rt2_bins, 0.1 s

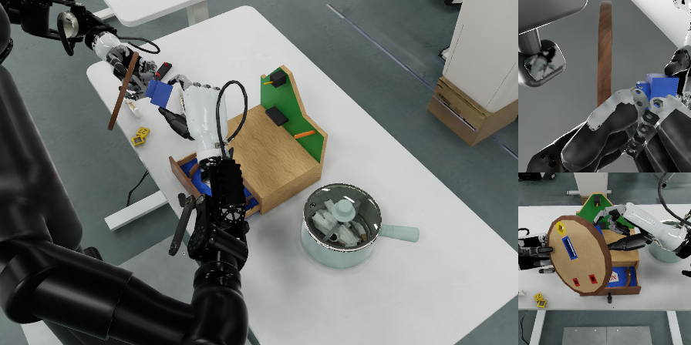R 317 21 350, -52 85 4, 65 37 66, 42, tips -68 127 182, -66 182 195, -65 125 143, -84 131 130, -103 137 119. L 284 105 360, -25 -76 60, 70 -57 -43, 8, tips 38 119 194, 42 163 208, 45 124 154, 66 127 145, 87 134 139. Camera 105 -620 998, 32 50 -81, 84 -55 0

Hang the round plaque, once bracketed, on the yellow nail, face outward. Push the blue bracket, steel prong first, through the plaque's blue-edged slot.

0 128 128 130 128 126 128 255 128 128 128 128 128 128 128 128 128 128 128 128 128 128 128 128 128 128 128 128 128 255 128 128 128 128 128 128 128 128 128 128 128 128 128 128 128
